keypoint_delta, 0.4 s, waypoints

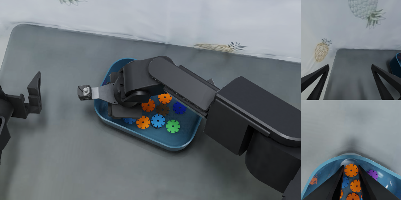R -82 1014 338, -34 94 -3, -8 0 100, 33. L -289 916 382, 16 36 92, 99 -3 -15, 99. Camera 1030, 0 94 33, 100 0 0

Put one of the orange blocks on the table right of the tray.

R504486502500500507500500493 L501499500500500500500500499
